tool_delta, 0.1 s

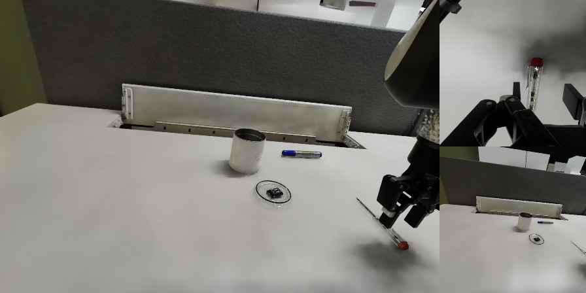R 365 266 295, 0 100 -1, -99 0 -13, 52. Camera 311, 5 45 89, 99 -11 0

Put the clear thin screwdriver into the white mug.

R501500505500500500499
